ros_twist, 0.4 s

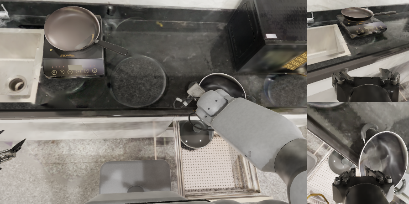R 379 -300 83, 24 -29 -93, 60 -71 37, 23. L 290 443 92, 73 -32 -61, -38 -93 3, 88. Camera 152 2 846, 33 -10 -94, -4 -100 9

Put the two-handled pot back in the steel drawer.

right_twist: {linear: {x: 0.003, y: -0.007, z: -0.019}, angular: {x: 0.00, y: 0.00, z: 0.00}}
right_gripper: {position: 0.022}
left_twist: {linear: {x: 0.000, y: 0.000, z: 0.000}, angular: {x: 0.00, y: 0.00, z: 0.00}}
left_gripper: {position: 0.088}
